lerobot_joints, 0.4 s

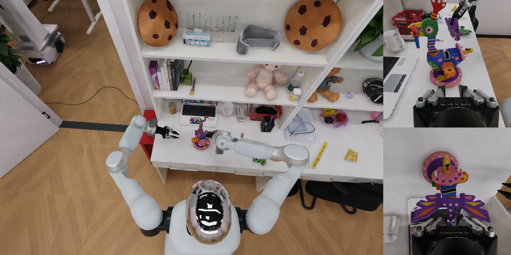R joints 24 51 -77 107 -48 5 -46, 577 -45 211, 60 30 -74, -15 95 26, 16. L joints 0 -48 56 -45 -50 -12 75, 585 153 141, -1 -83 -55, -100 1 1, 28. Camera -86 42 1442, 49 1 -87, 0 -100 -1
{"right_j1.pos": 24.3, "right_j2.pos": 50.6, "right_j3.pos": -76.6, "right_j4.pos": 107.3, "right_j5.pos": -47.6, "right_j6.pos": 5.2, "right_j7.pos": -46.4, "right_grip.pos": 16, "left_j1.pos": -0.4, "left_j2.pos": -48.3, "left_j3.pos": 55.6, "left_j4.pos": -45.4, "left_j5.pos": -50.3, "left_j6.pos": -11.6, "left_j7.pos": 75.1, "left_grip.pos": 27}

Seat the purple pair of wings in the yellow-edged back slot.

{"right_j1.pos": 20.7, "right_j2.pos": 59.0, "right_j3.pos": -81.3, "right_j4.pos": 107.4, "right_j5.pos": -64.8, "right_j6.pos": -3.1, "right_j7.pos": -56.1, "right_grip.pos": 0, "left_j1.pos": -0.4, "left_j2.pos": -48.3, "left_j3.pos": 55.6, "left_j4.pos": -45.4, "left_j5.pos": -50.3, "left_j6.pos": -11.6, "left_j7.pos": 75.1, "left_grip.pos": 28}
